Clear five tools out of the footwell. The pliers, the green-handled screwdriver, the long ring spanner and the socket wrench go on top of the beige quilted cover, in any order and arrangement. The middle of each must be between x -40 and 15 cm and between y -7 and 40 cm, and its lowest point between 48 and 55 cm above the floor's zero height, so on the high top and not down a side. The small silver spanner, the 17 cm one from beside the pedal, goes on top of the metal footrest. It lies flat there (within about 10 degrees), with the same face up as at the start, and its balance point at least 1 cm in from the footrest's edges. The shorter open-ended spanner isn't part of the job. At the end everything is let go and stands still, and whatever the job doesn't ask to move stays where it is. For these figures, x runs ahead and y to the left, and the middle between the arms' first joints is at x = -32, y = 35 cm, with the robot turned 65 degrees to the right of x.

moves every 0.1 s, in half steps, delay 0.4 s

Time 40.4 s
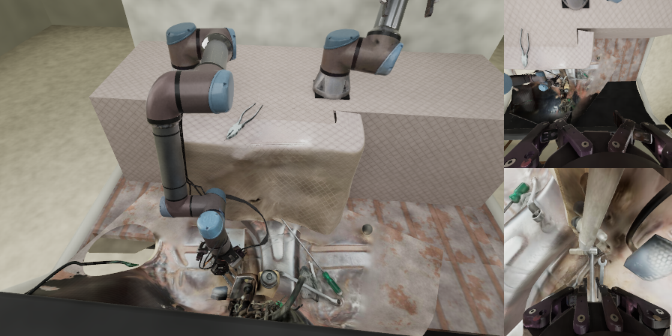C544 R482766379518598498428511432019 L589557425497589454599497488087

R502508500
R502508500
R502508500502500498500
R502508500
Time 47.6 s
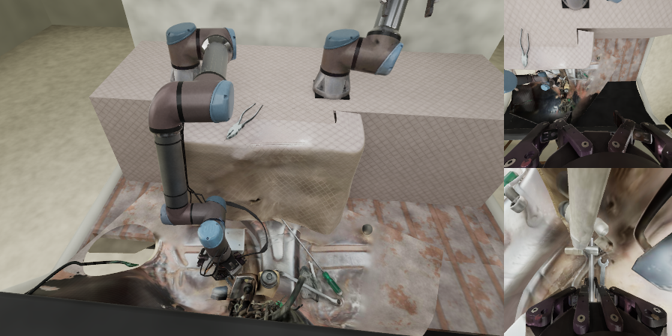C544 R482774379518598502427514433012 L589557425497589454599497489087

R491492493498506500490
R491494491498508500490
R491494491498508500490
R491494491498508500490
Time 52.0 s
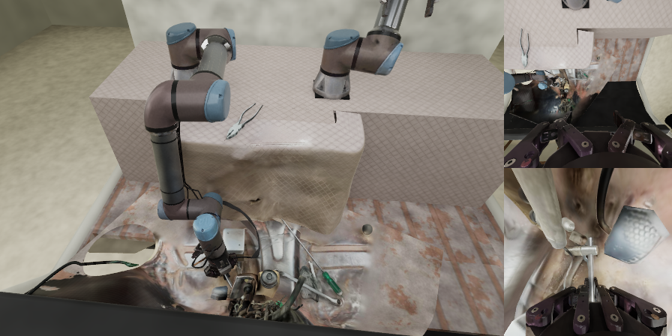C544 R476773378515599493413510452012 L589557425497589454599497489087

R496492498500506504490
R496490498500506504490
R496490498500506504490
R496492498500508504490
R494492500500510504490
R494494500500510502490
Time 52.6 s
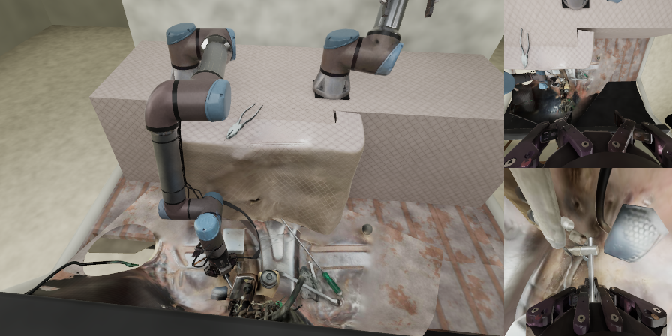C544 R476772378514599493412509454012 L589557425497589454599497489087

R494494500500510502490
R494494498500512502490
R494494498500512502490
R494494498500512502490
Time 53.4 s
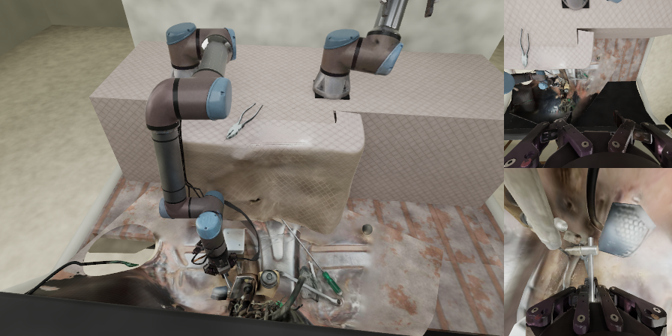C544 R475772379511599493408507461012 L589557425497589454599497489087

R494496500498508500490
R492496501500510500490
R492496501500510500490
R492496501500508500490
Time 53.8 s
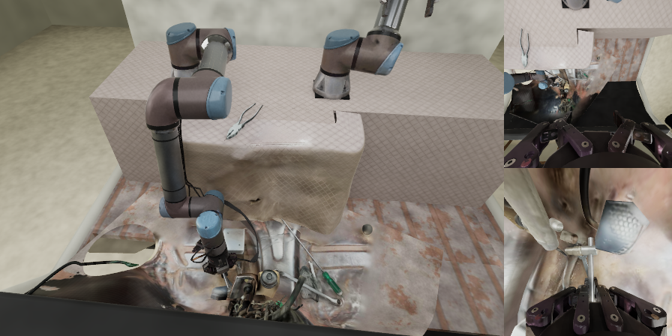C544 R474771379510599493407507465012 L589557425497589454599497489087

R492496499500508500490
R492496499500506500490
R492496499500506498490
R492496501498506498490
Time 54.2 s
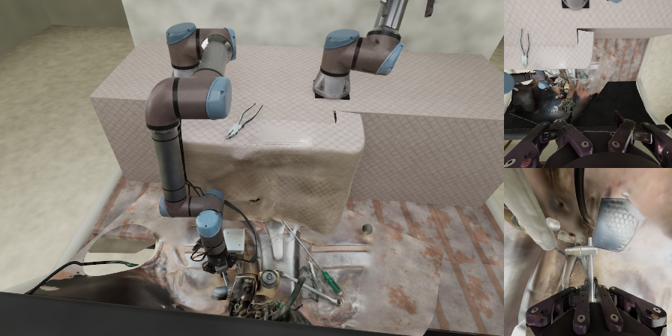C544 R474771380509599493405507468012 L589557425497589454599497489087

R492496501498506498490
R492496501498506498490
R492496501500506498490
R492496501
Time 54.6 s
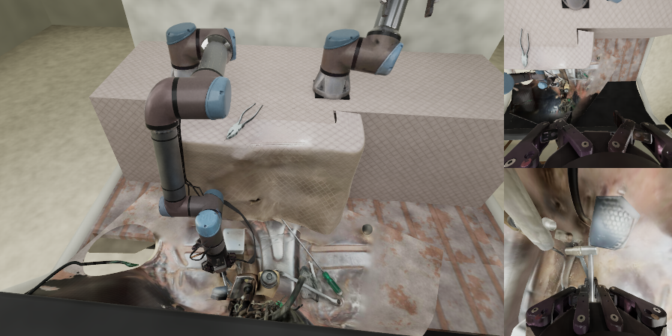C544 R473771380509599493405507471012 L589557425497589454599497489087

R492496501
R492496501
R492496503
R492496503
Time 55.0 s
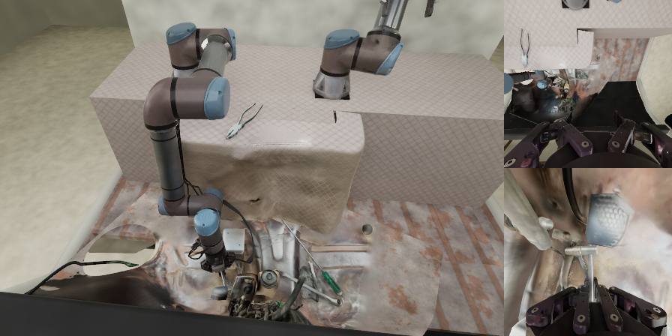C544 R472771380510599492404507473012 L589557425497589454599497489087

R492496503
R492496503
R492496503500500498490
R492496501
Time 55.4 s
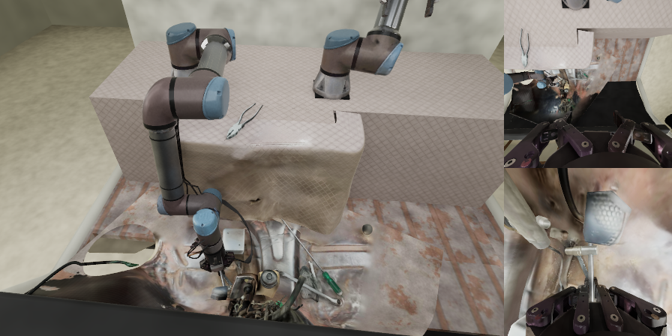C544 R471771381510599493404508474012 L589557425497589454599497489087

R492496501
R492496501
R492496503500502498490
R492496503
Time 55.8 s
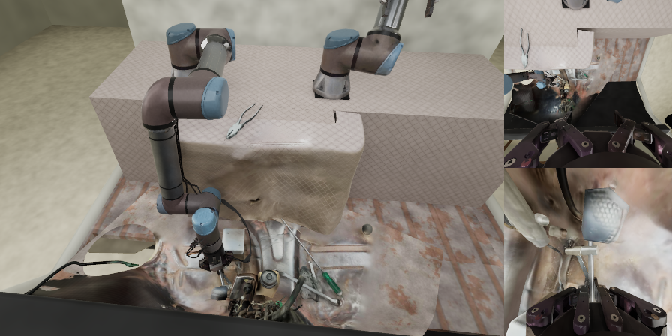C544 R471771382510599493404508474012 L589557425497589454599497489087

R492496503
R492496503
R494496500
R496496498
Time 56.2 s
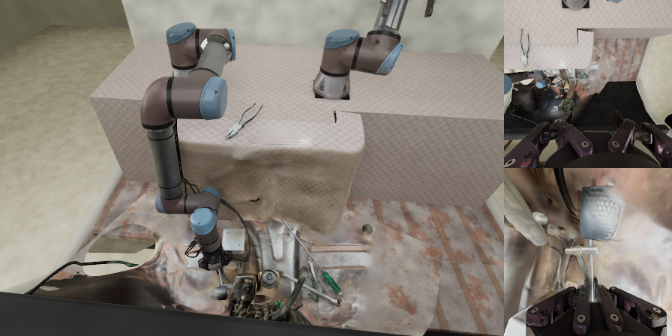C544 R470771382511599493404509475012 L589557425497589454599497489087

R496496498
R498496496
R498496496
R498496498
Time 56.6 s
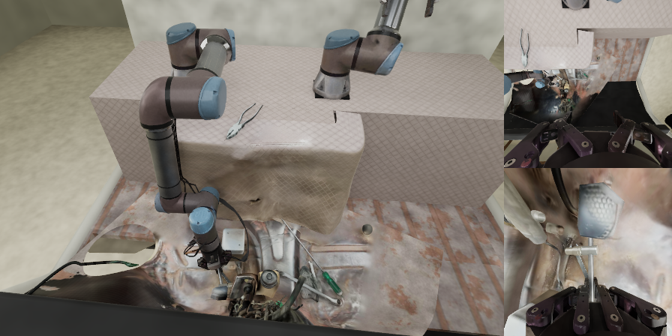C544 R469771383511599493404509475012 L589557425497589454599497489087

hold
hold
hold
hold
hold
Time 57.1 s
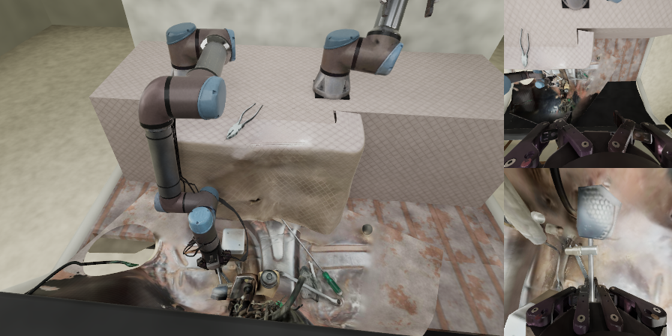C544 R469771383512599493404509475012 L589557425497589454599497489087

R490500503
R478498506
R466496507502498498490
R459494509
R461494509
R461490509
R460486507504498500490
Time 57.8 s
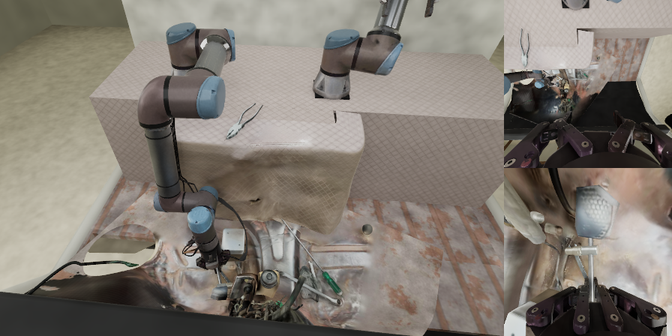C544 R468771383512599493404509475012 L589557425497589454599497489087

R458482505
R456480505504496500490
R456478505506494500490
R456478505506494500490
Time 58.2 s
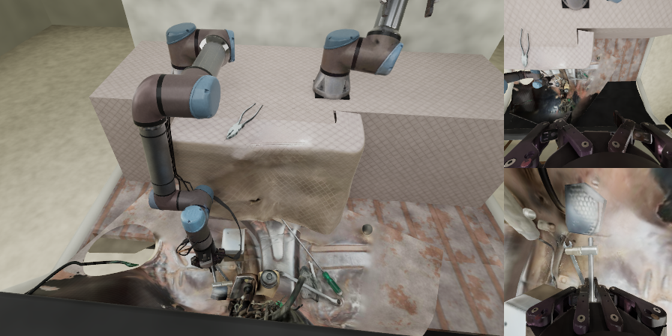C544 R463770384512599493404510474012 L589557425497589454599497489087

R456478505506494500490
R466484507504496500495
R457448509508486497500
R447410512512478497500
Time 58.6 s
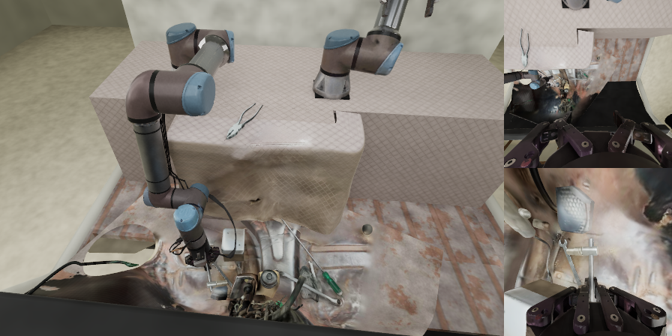C544 R458767384513599495404511473008 L589557425497589454599497488087

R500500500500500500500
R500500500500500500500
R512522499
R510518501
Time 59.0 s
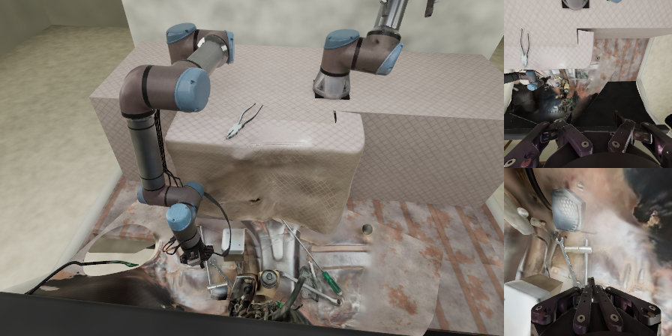C544 R453764385513599498405512470000 L589557425497589454599497488087

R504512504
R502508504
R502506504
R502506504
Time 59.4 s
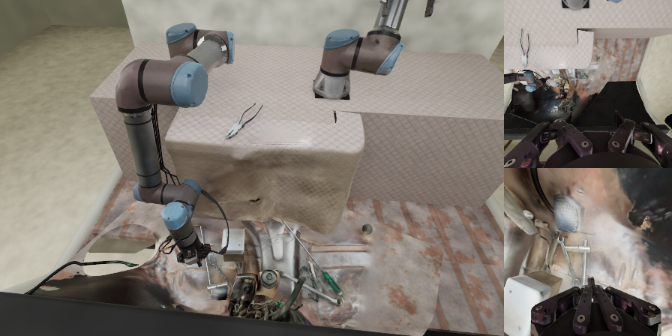C544 R451761384513599498406512469000 L589557425497589454599497488087

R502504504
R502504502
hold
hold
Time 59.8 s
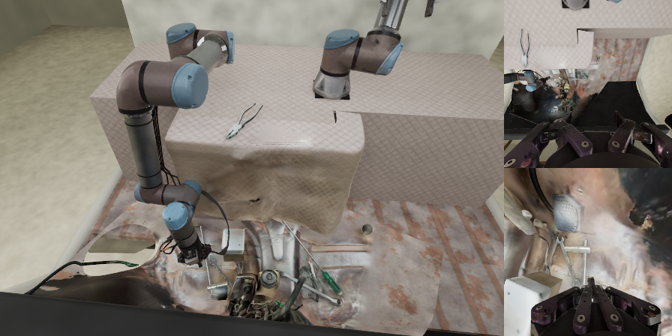C544 R452762384513599498406512469000 L589557425497589454599497488087

hold
hold
hold
R506508502502502504521
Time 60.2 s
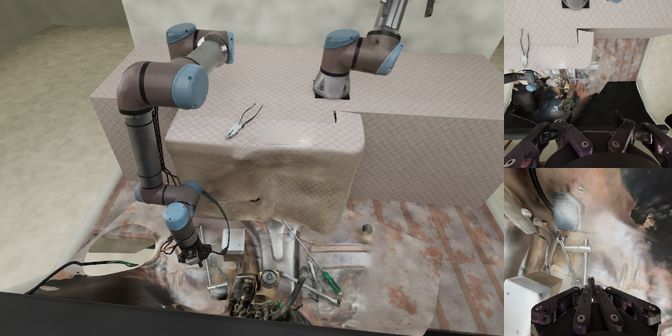C544 R452763385513599498406512469000 L589557425497589454599497488087

R512518503503504508521
R518526505505506510521
R523532506505508512521
R520530504505506510512
R518530505503506510500
R518528503503506510500
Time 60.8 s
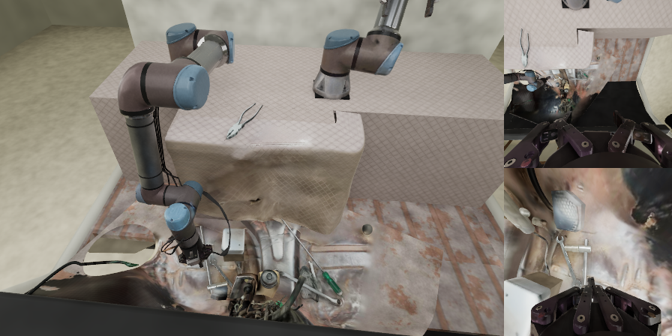C544 R452763385512599499405511470000 L589557425497589454599497488087

R516528503503506510500
R514528503503504508500
R514526503503504508500
R512524503502504506500
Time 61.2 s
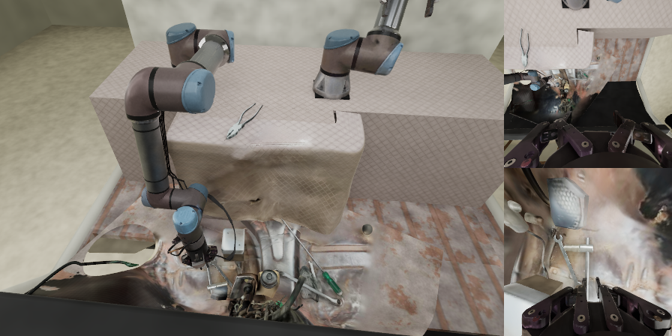C544 R455767386507600500404507473021 L589557425497589454599497488087

R512522503502504506500
R510518503502504506500
R508514501
R504512502
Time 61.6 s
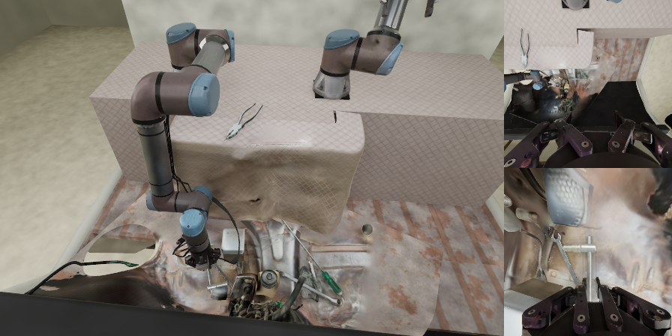C544 R457771386504600501403504475021 L589557425497589454599497488087

R502512500
R502512500
R500514500
R500512500
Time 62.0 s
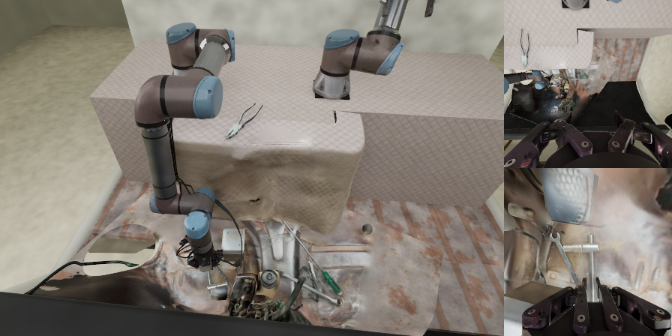C544 R458773386502600502403502477021 L589557425497589454599497488087

R500512500
R500510500
R500510500
R500510500
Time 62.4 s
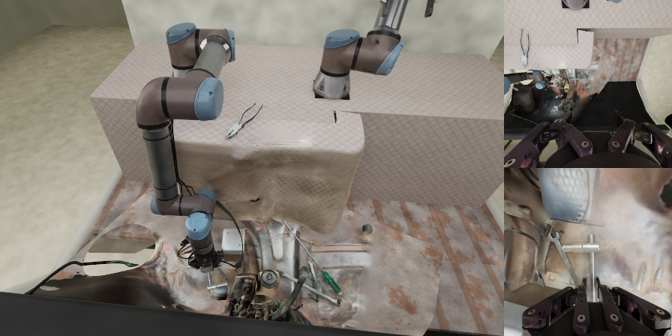C544 R458774386501600503403502477021 L589557425497589454599497488087

R500510500
R500508500
R500508500
R500508500
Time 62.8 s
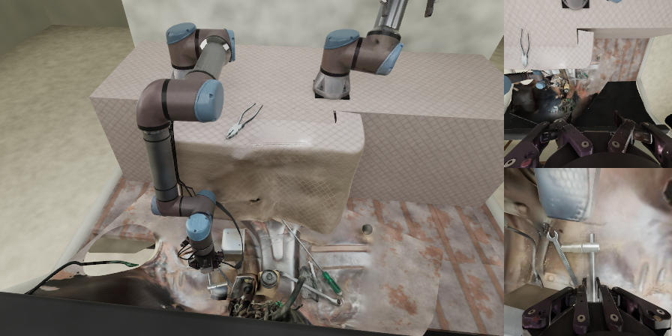C544 R458776386501600503403502477021 L589557425497589454599497488087

R500508500
R500508500
R500508500
R500508500
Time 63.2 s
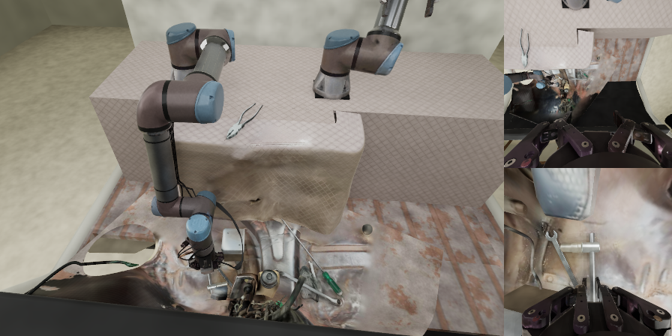C544 R458777386501600503403502477021 L589557425497589454599497488087

R500500500
hold
R500490504
R500480504
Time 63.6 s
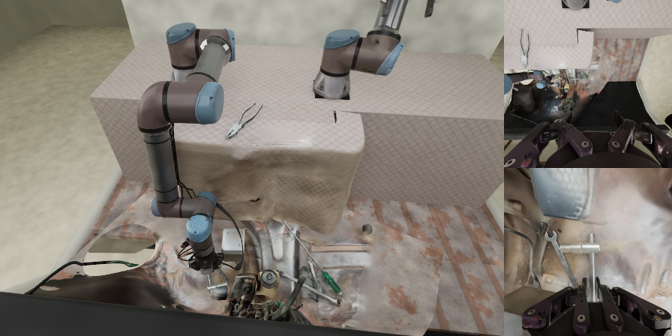C544 R458777386501600502403501477021 L589557425497589454599497488087

R500480502
R500482496
R500488496
R500492498
R500494498
R500494498
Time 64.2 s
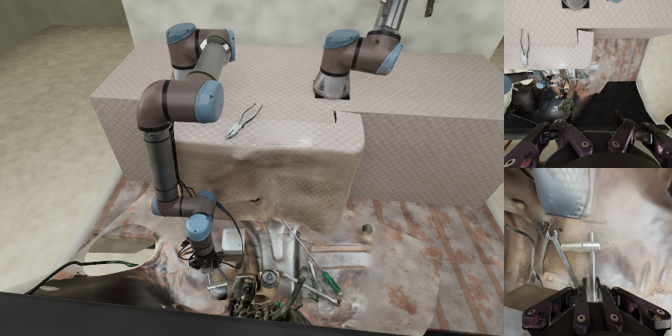C544 R458776387501600503403502477021 L589557425497589454599497488087

R500496498
R500498498
hold
hold
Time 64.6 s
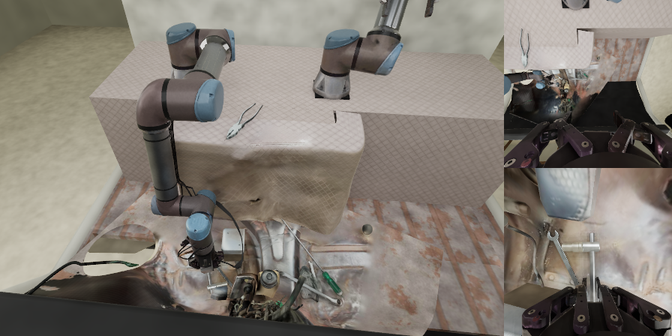C544 R458775387501600503403502477021 L589557425497589454599497488087

hold
R500500500500500500479
R500498500500500500479
R500498500500500500479
hold
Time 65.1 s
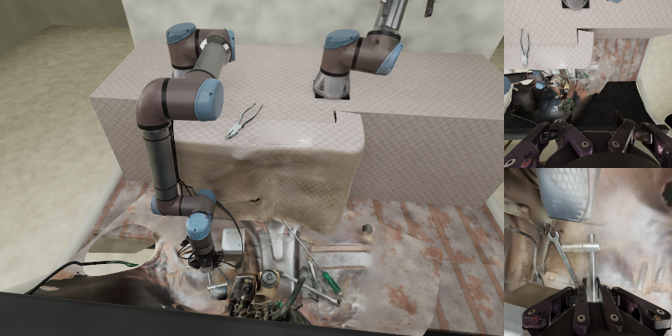C544 R458775386501600503403501477021 L589557425497589454599497488087

R500498500500500500488
R500498500500500500488
R500500498500500500488
hold
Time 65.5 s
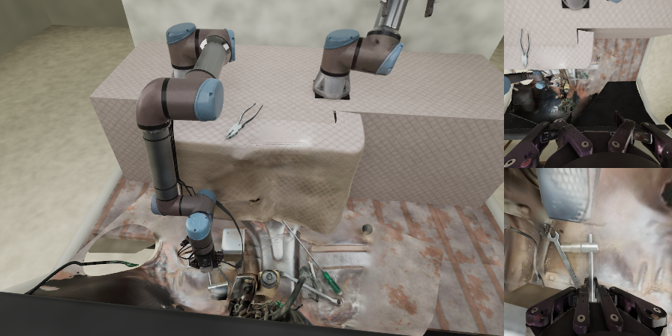C544 R458775386501600503403501477012 L589557425497589454599497488087

hold
R496490500500498500490
R490482501500496500490
R474472504500488500490
R460464507500482500490
R449460510500478500490
R441458510500474500490
R452468508500480500490
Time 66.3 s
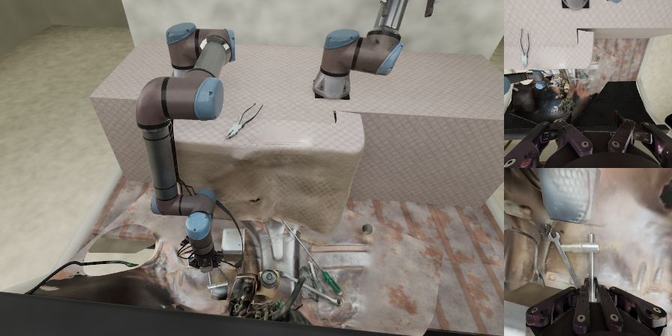C544 R458774386501600503403501476012 L589557425497589454599497488087

R466478507500486500490
R480488503500492500490
R490494503
R494498500
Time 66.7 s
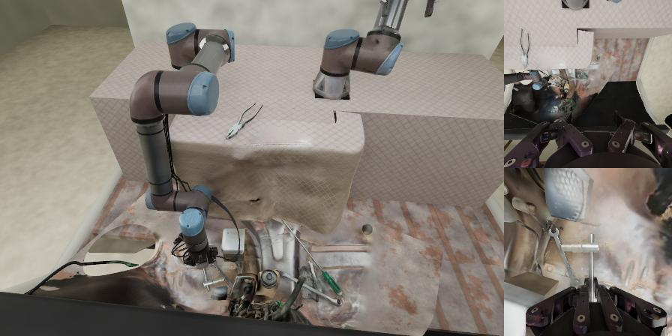C544 R453769387501600503405502468012 L589557425497589454599497488087

hold
hold
hold
hold
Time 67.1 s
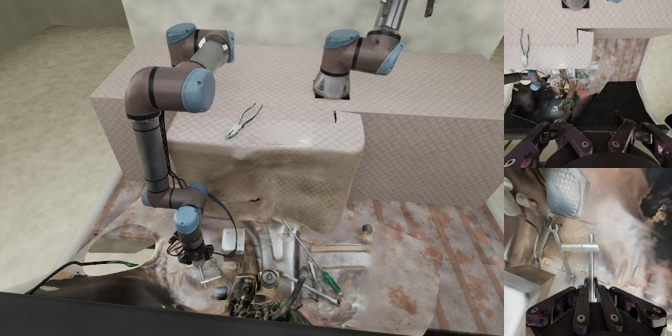C544 R450767388501600503407502464012 L589557425497589454599497488087

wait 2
R502506500
R502512500
R502516500
R502522502
R502522504
R502522504
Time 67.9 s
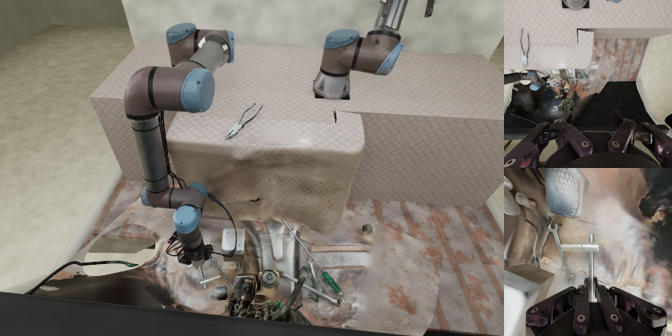C544 R449767387501600503407501464012 L589557425497589454599497488087

R502520504
R502518504
R502518502
R502516502
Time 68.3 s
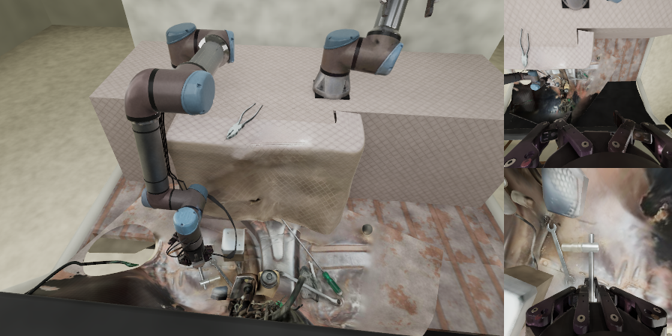C544 R449769387501600502407501464012 L589557425497589454599497488087

R502514502
R502512504
R502512504
R502512504
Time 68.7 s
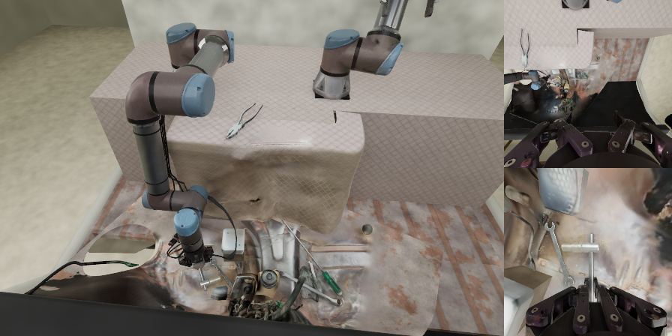C544 R449771387501600502407501464012 L589557425497589454599497488087

R502512504
R502512502
R502512502
R502512502
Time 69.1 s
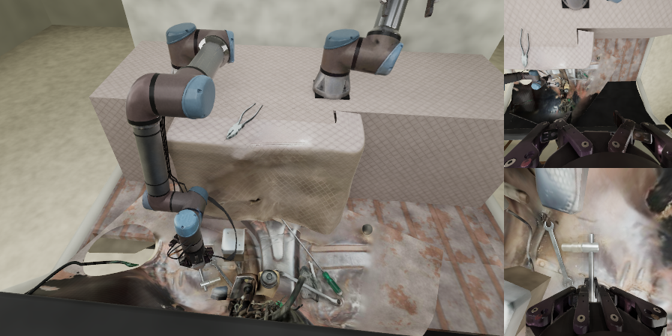C544 R449772387501600502407501464012 L589557425497589454599497488087

R502512504
R502512504
R502512504
R502510504
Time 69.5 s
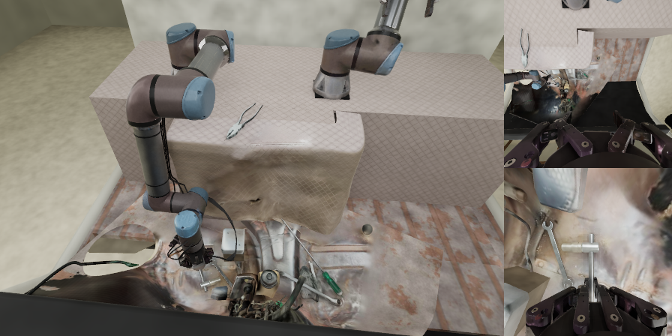C544 R449773387501600502407501464012 L589557425497589454599497488087

R502508504
R502506504
R502506502
R502504502
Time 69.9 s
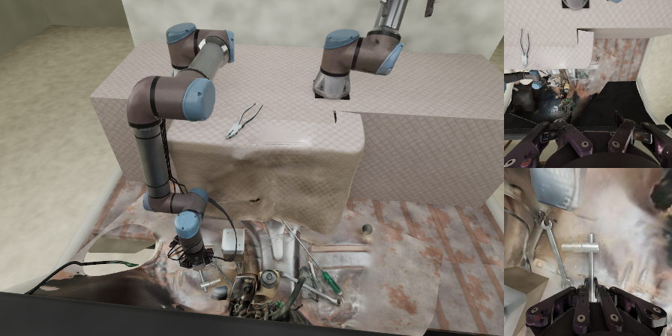C544 R449774387501600502407501464012 L589557425497589454599497488087

hold
hold
hold
R500500502500500500514
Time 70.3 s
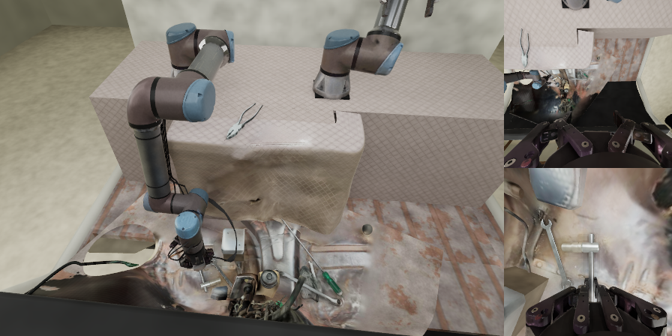C544 R449774387501600503407501464012 L589557425497589454599497488087

R498500500500500500507
R498500500500500500507
R498500500500500500507
R498500500500500500505
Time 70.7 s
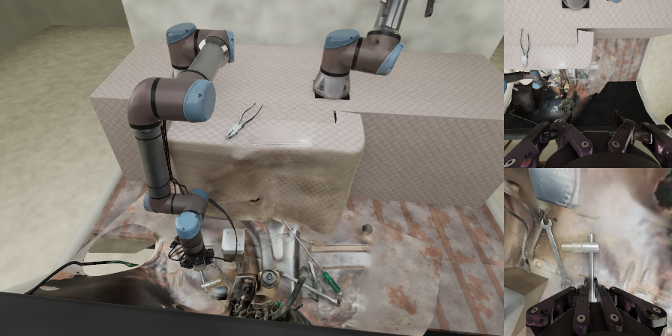C544 R450775387501600503407501464012 L589557425497589454599497488087

hold
hold
hold
hold
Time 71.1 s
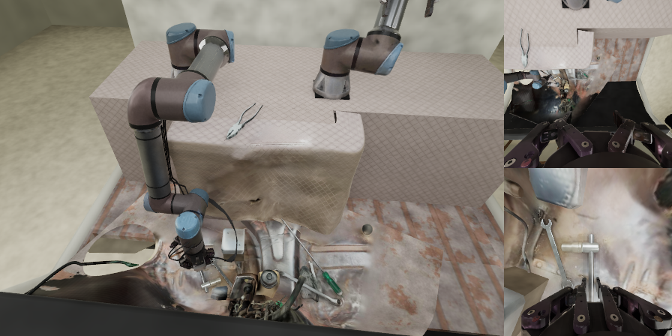C544 R450775387501600503407502464022 L589557425497589454599497488087

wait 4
R502502500
R502504500
R502506500
R502506500
R500506500
R500508500
R500506500
R500506500
hold
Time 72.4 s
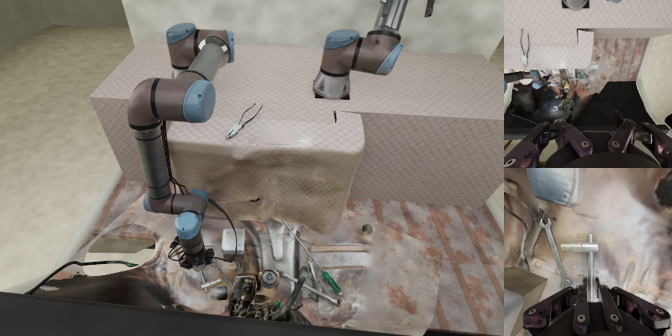C544 R449775388501600503407502464019 L589557425497589454599497488087

hold
hold
hold
hold
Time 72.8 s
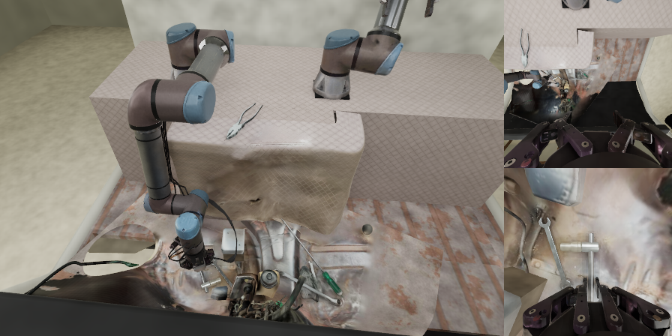C544 R449776388501600503407502464019 L589557425497589454599497488087

R500500500500500500481
R500500500500500500481
R500500500500500500481
hold
R500500500500500500487
R500498500500500500487
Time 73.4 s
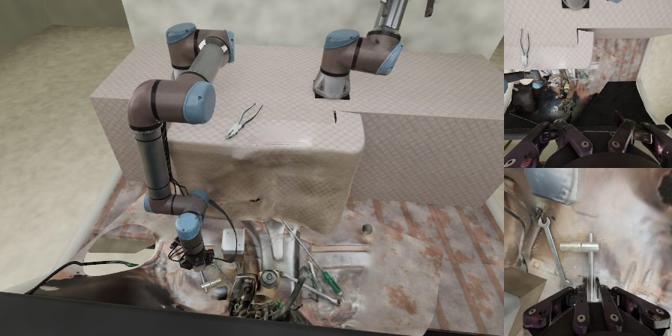C544 R449776388501600503407502464019 L589557425497589454599497489087

R500500500500500500487
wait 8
R494470500
R486440501
R482396499500494500490
R480358497498490500490
R486332497500482500490
R492316499500476500490
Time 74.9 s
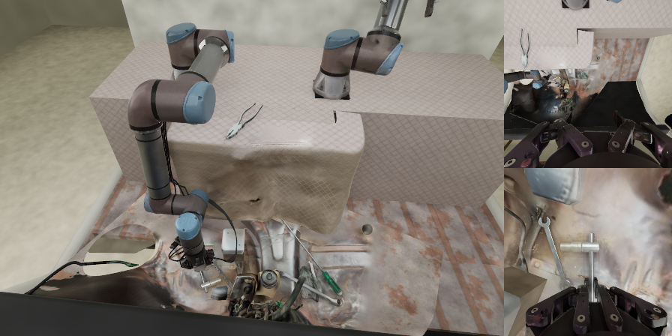C544 R449776388501600503407502464012 L589557425497589454599497489087

R496354498500478500490
R502350500500474500490
R506344502500470500490
R510328505500464500490
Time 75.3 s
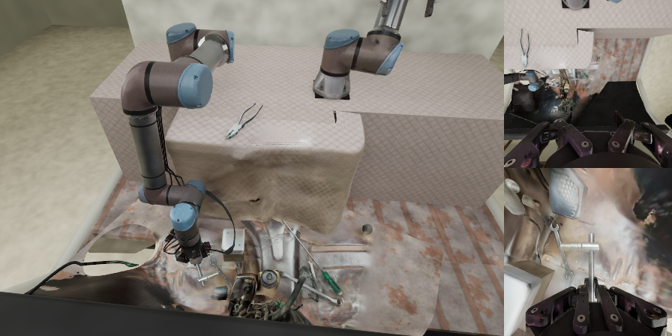C544 R447761388501600503408502460012 L589557425497589454599497489087

R515314507500458502490
R513354507500466502490
R515350511500464500490
R517346513500462500490
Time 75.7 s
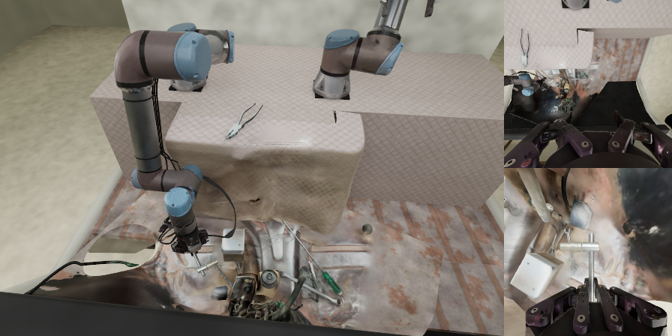C544 R447742388500600503413502450012 L589557425497589454599497489087

R519330519498456500490
R524316524498452500490
R520356521498462500490
R518354529500460500490
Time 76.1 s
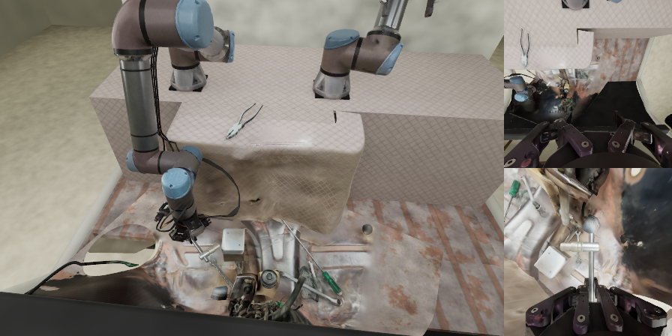C544 R448725388499600503421501439012 L589557425497589454599497489087

R518350533500458500490
R519336545500452500490
R522322553500448500490
R517362543500460500490
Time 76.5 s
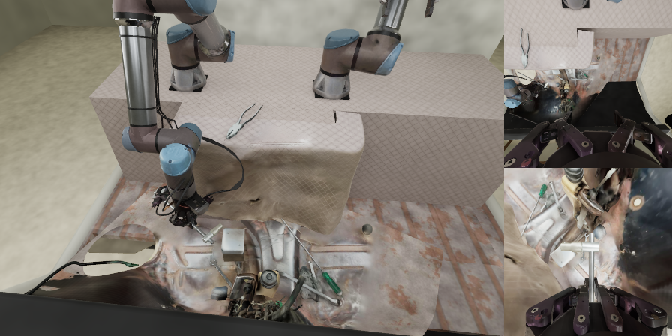C544 R451703391499600502434501425012 L589557425497589454599497489087

R520360551500458500490
R522358558500454500490
R527346570500448500490
R530336582500442500490
